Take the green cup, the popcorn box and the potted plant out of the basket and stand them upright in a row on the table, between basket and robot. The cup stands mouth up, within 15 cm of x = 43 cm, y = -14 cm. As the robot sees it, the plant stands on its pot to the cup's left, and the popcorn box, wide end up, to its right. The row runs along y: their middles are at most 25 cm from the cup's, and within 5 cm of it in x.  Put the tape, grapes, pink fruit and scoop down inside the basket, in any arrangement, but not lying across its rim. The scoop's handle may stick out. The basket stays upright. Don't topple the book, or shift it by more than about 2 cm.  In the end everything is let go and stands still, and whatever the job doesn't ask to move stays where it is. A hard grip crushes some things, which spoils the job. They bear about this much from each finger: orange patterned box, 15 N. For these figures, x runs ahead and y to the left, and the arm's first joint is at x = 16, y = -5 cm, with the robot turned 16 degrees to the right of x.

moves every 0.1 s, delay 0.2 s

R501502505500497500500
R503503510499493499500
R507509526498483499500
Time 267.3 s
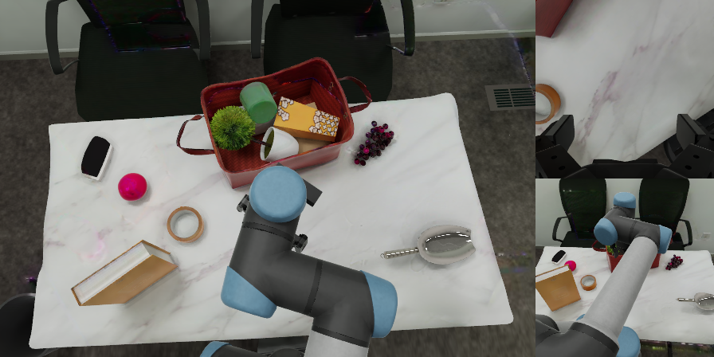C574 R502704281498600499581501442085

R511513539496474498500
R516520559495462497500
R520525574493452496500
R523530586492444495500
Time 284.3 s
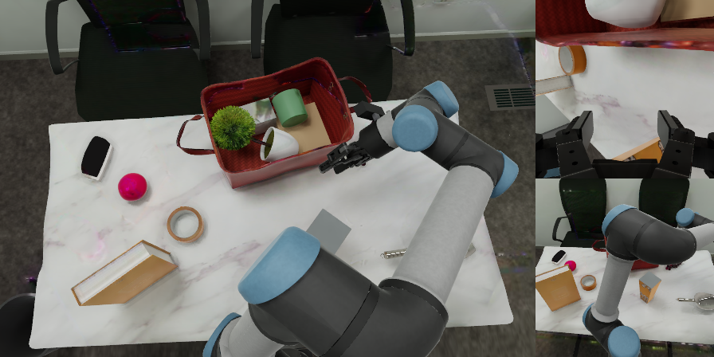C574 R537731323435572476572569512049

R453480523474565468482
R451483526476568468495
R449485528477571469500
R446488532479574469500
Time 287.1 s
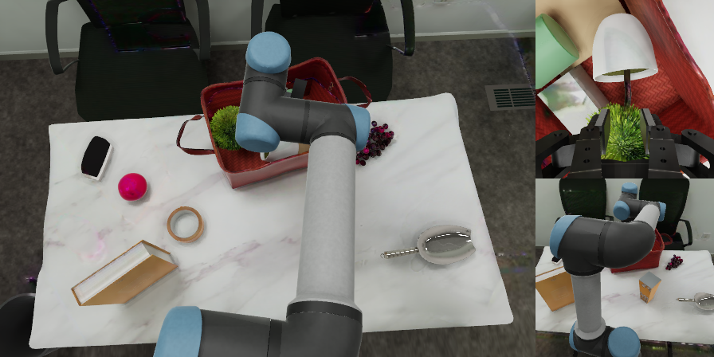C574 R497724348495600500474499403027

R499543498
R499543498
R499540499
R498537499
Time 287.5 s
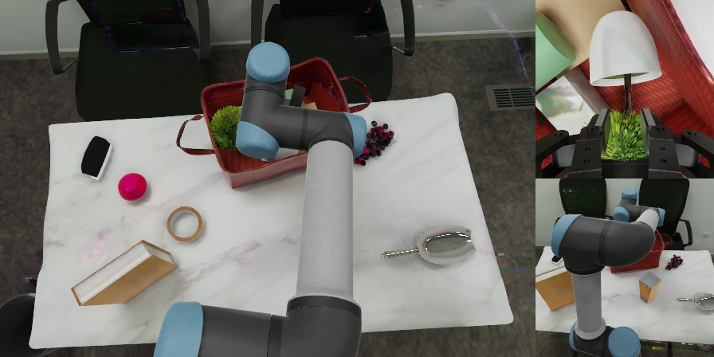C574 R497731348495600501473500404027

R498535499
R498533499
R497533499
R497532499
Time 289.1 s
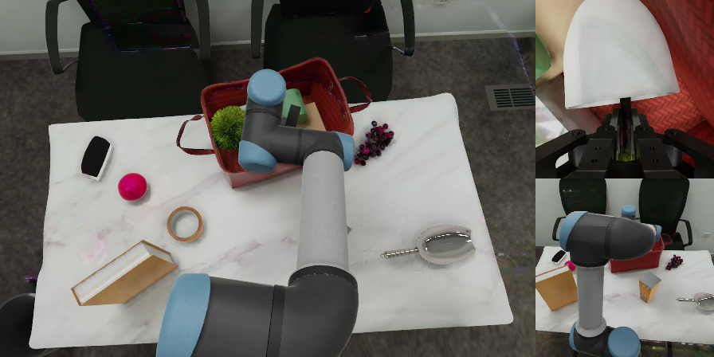C574 R496751348495600501473500404007

R500468500
R500463500
R500452500
R500442500
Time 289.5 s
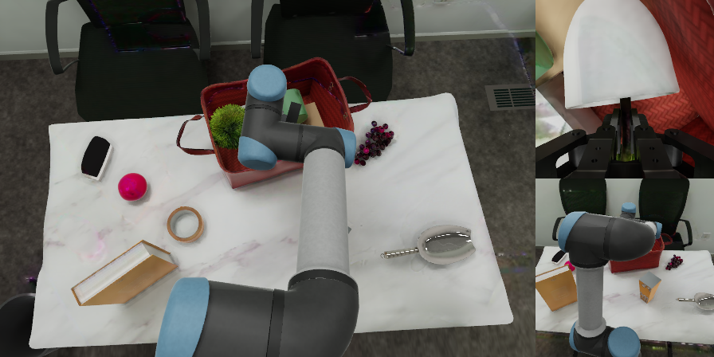C574 R496747348494600500473499404007

R500437500
R500434500
R500443500
R500453500
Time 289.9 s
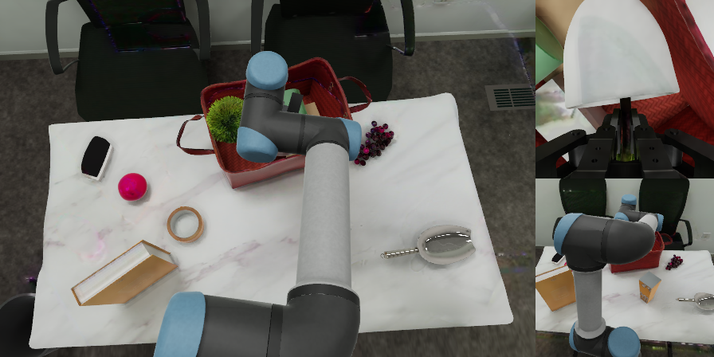C574 R496736348494600500473498404007

R500468500
R500479500
R500487500
R500491500
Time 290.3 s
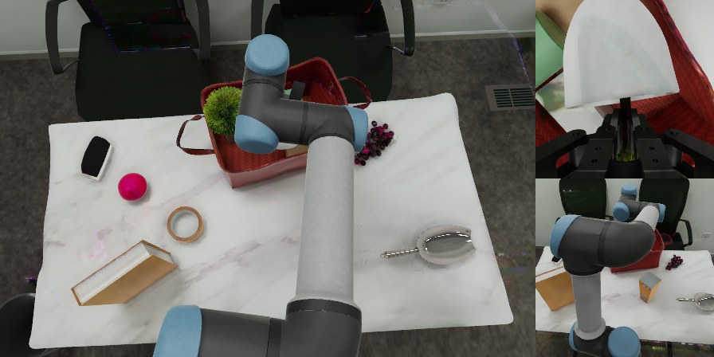C574 R496725348494600500473498404007

R500493500
R500495500
R500497500
hold
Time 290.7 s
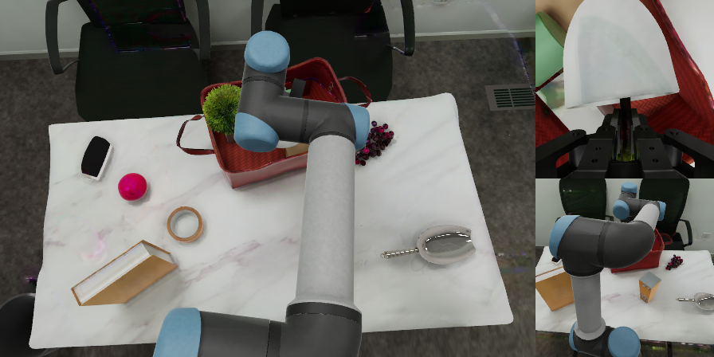C574 R496723348494600500473499404007

hold
hold
hold
hold
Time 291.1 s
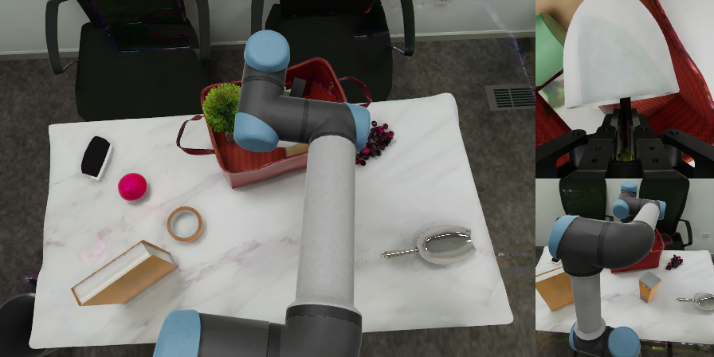C574 R496722348495600501473499404007

R498497496500498501493
R497493492500495501493
R492481480501487503493
R488470470501480505493
R483460452500472509493
R480453438500465512493
R480461421499463517493
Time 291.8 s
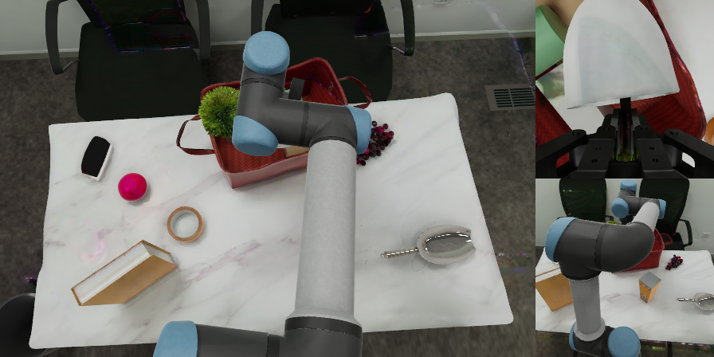C574 R494718344493600501482500402007

R480472408498463521493
R482488399496466525493
R484501394495470528493
R486513392494473529493
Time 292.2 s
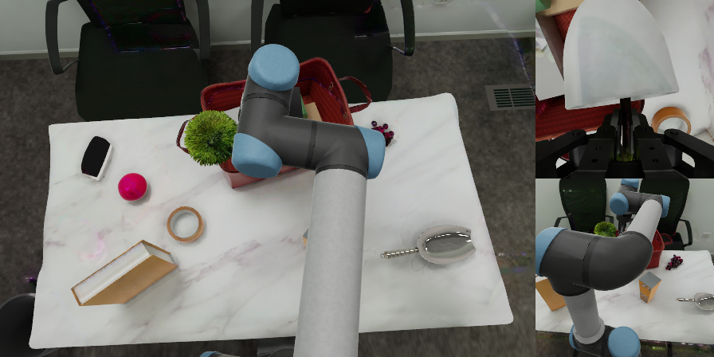C574 R490708327481598496511498401007

R487520392493476530493
R487526393492478530493
R486530394491480530493
R481534395488482530493
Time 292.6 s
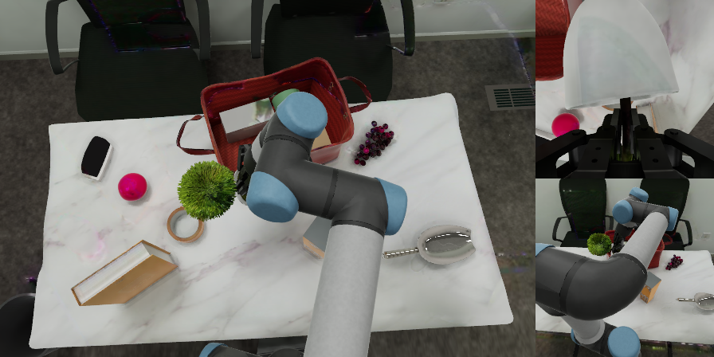C574 R486710301461591484535499406007

R478536397487483530493
R469539401484484529493
R463542405481485527493
R451545415477487524493
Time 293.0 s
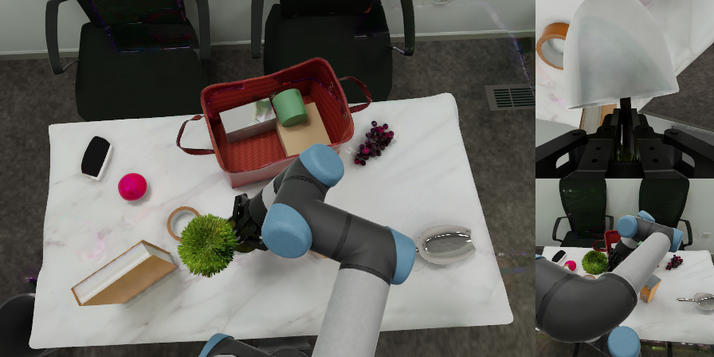C574 R482718276444577469550501414007

R441548423474489520493
R437547436473491516493
R436545445472493513493
R445540457476495509493
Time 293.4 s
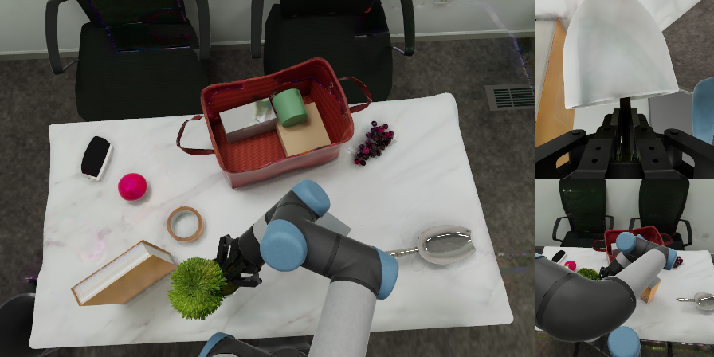C574 R471728255435557450560498420007

R455535467480496507493
R467532476485497505493
R475530483489498503493
R484531489493499502493
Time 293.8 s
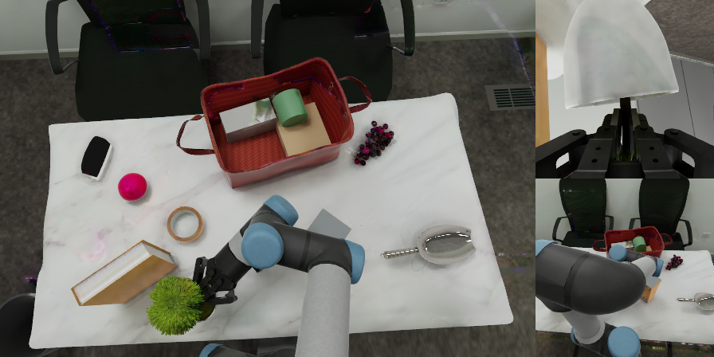C574 R458738245434540437565488425007

R490532493495500501493
R494530495497500501493
R496528497
R498520498
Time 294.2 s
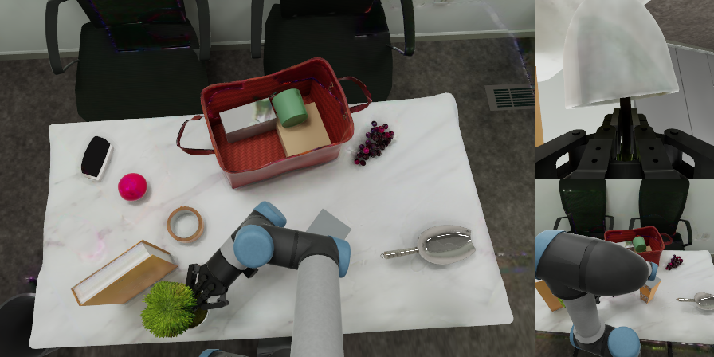C574 R453746242434535433566485427007

R498513498
R499507498
R499504498
R499502498
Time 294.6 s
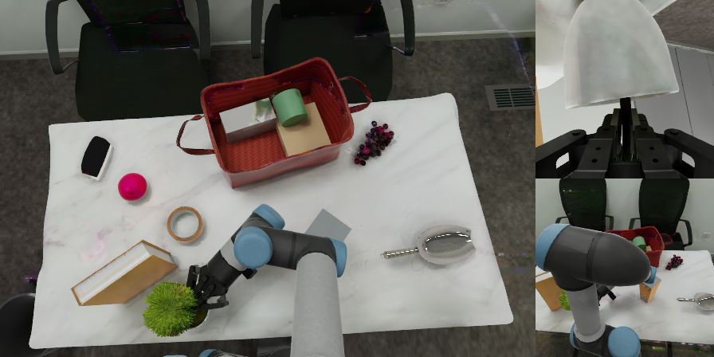C574 R453751242434534433566484427007

hold
hold
hold
R500501500
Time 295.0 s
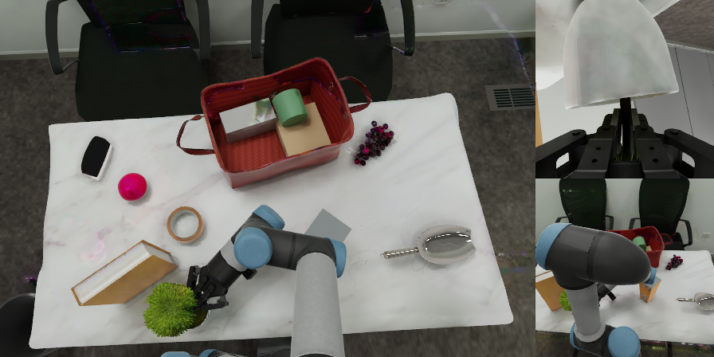C574 R453752241434534433566484427007

R500501500
R500502501
R500503501
R500503501
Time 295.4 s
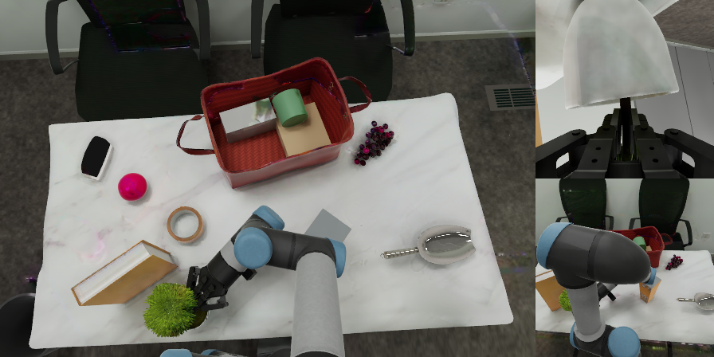C574 R452752241434533433566484427007

R500504500
R500500500
hold
hold
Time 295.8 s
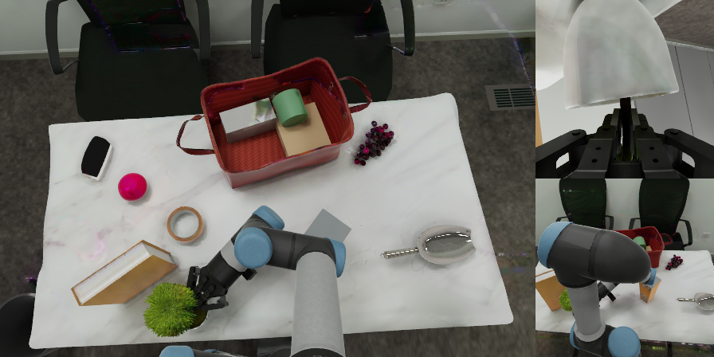C574 R452752241434533433566484427007

R501498500
R501497501
R501496501
R501497501
R501497502
R501498502
R501498502
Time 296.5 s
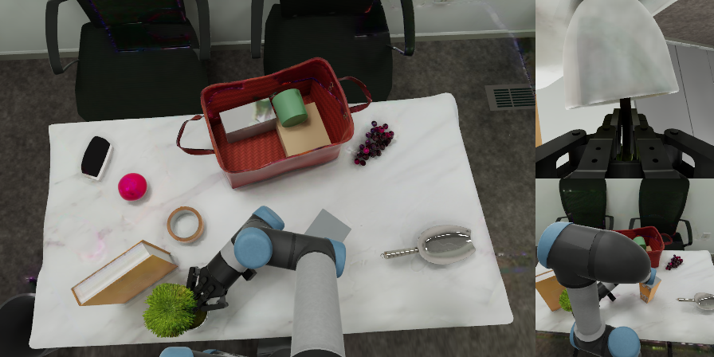C574 R452752241434533433566484427007

R501499502
R501499502
hold
hold
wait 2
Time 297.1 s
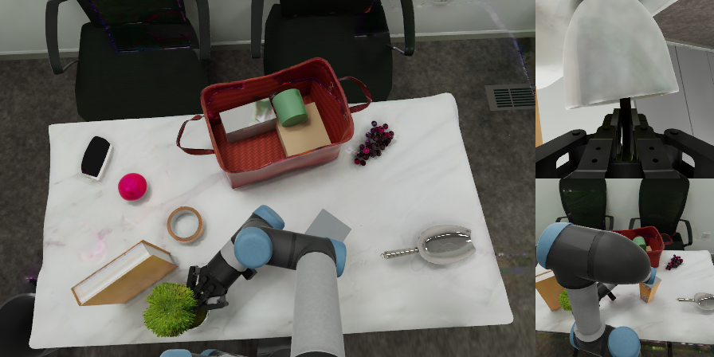C574 R452751241434534433566484427007

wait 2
R500501500499500500535
R500501500499500500535
R500502500499500500535
R500502500499500500535
R501502500500500500523
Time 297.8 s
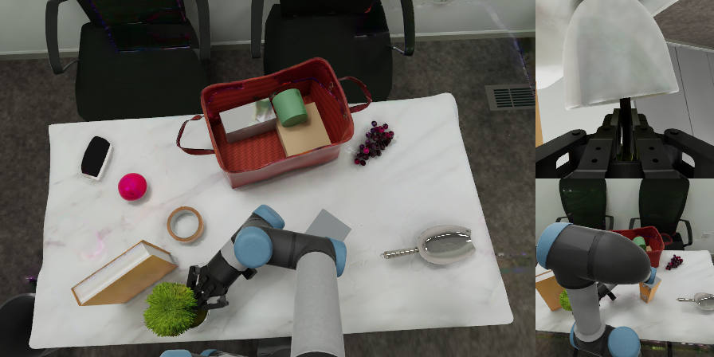C574 R453752241434534433566484427013

R501501500500500500508
R505499504
R508496508502500499500
R516492516503500497500
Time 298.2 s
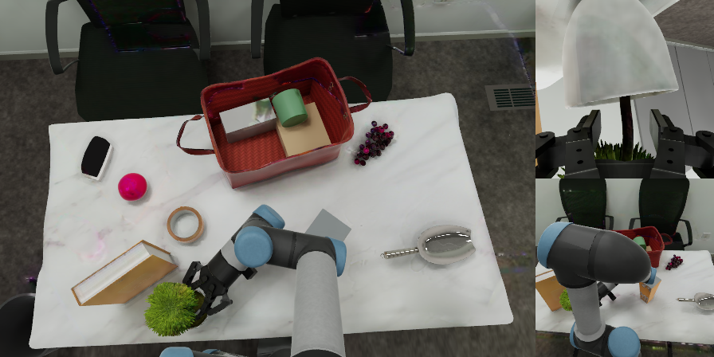C574 R453752241434533433566484427042

R523488524505500496500
R529485530506500494500
R533483534507500494500
R534482537508499494500
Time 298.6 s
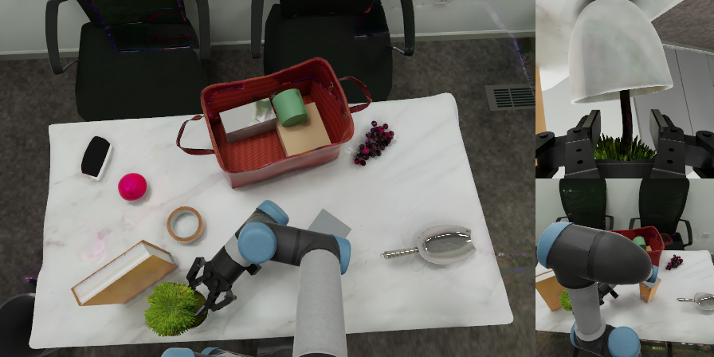C574 R456750245434536434566484426042

R533482539510498494500
R529480548517491497500
R524479557524484499500
R522475572532475502500
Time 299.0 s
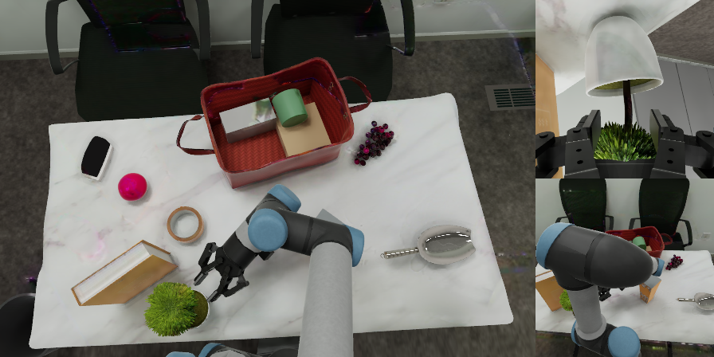C574 R464746253437543436566485426042

R520472584539468503500
R523470592540466504500
R526469597539466504500
R532468598535470503500
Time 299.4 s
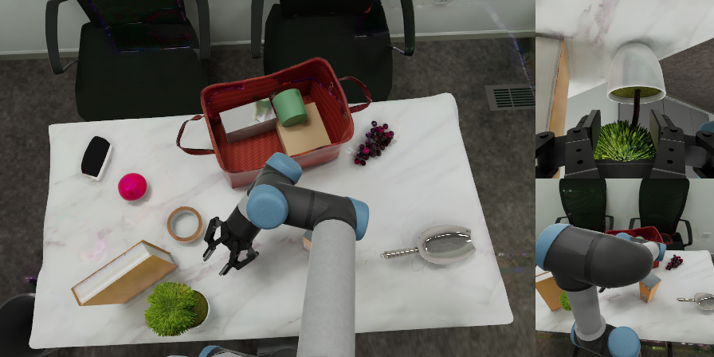C574 R470741269448559438578502437042

R537468597530473503500
R543468596525477502540
R546468594522480502540
R550470593518483501540
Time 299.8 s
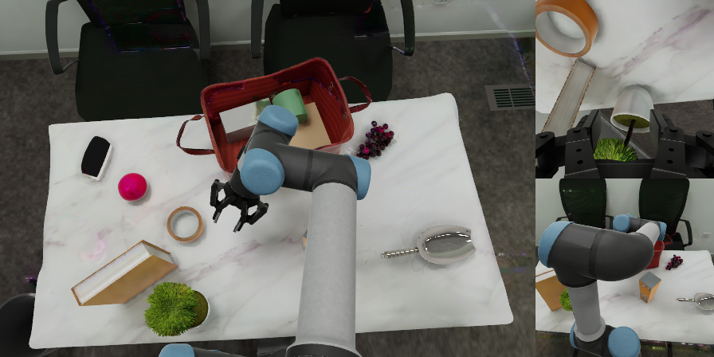C574 R478733293461575447590520462042

R553471592516485501540
R555477592515485501528
R556482593515485502513
R555492594515485503500
